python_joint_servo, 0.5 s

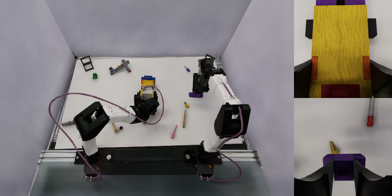R joints 2 94 79 -50 1 5, 358 -296 136, 42 0 -91, -7 -100 -3, 34. L joints -57 104 55 5 -43 -33, 317 9 60, 86 -7 -50, -8 -100 0, 84. Camera -184 -1 961, 51 1 -86, 0 -100 -1
right.servo_j([0.031, 1.637, 1.372, -0.879, 0.012, 0.093])
right.gripper.move(0.034)
left.servo_j([-0.997, 1.809, 0.962, 0.085, -0.750, -0.578])
left.gripper.move(0.084)

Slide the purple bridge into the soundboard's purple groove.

right.servo_j([0.193, 1.766, 1.500, -0.872, 0.138, 0.258])
right.gripper.move(0.000)
left.gripper.move(0.044)
